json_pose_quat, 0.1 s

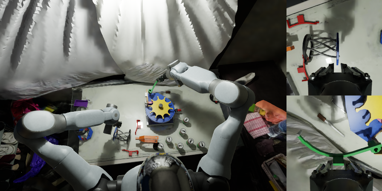R 672 -113 212, 41 29 -87, -58 82 0, 30. L 374 207 108, 9 2 -100, 29 96 5, 19. Camera 14 46 1230, 46 -3 -89, -8 -100 0
{"right": {"position": [0.672, -0.113, 0.212], "rotation": [0.248, -0.292, 0.920, 0.077], "gripper": 0.030}, "left": {"position": [0.374, 0.207, 0.108], "rotation": [0.045, 0.147, 0.988, 0.016], "gripper": 0.019}}

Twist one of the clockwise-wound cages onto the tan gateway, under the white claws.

{"right": {"position": [0.671, -0.112, 0.208], "rotation": [0.247, -0.293, 0.920, 0.078], "gripper": 0.000}, "left": {"rotation": [0.044, 0.148, 0.988, 0.016], "gripper": 0.020}}
